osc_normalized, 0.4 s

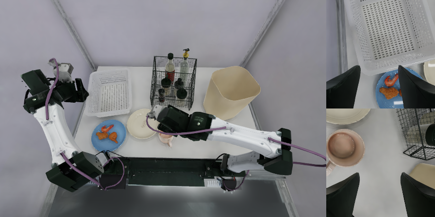R 183 -30 210, 61 32 -73, 77 -44 46, 61. L 285 412 290, 83 -6 -56, -7 -100 0, 56. Camera -123 10 837, 51 2 -86, 2 -100 -1

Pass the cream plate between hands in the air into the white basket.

[-0.167, 0.409, -0.458, -0.290, 0.029, 0.687, -0.41, 0.000, 0.000, 0.000, 0.000, 0.000, 0.000, -0.29]
